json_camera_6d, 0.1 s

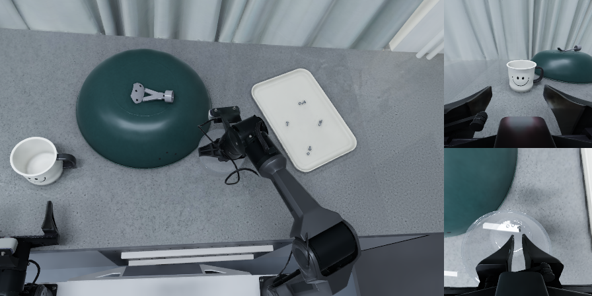R 10 10 889, -19 18 96, 97 -13 22, 14. L -426 128 729, -9 -87 49, 98 0 19, 100. Camera 847, 16 -40 -90
{"right": {"position": [0.010, 0.010, 0.889], "rotation": [-0.165, -0.975, 0.151, 0.968, -0.130, 0.216], "gripper": 0.014}, "left": {"position": [-0.426, 0.128, 0.729], "rotation": [0.170, -0.500, -0.849, 0.981, 0.004, 0.194], "gripper": 0.100}}

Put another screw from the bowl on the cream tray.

{"right": {"position": [0.009, 0.012, 0.899], "rotation": [-0.158, -0.976, 0.150, 0.969, -0.124, 0.215], "gripper": 0.013}, "left": {"position": [-0.426, 0.128, 0.729], "rotation": [0.170, -0.500, -0.849, 0.981, 0.004, 0.194], "gripper": 0.100}}
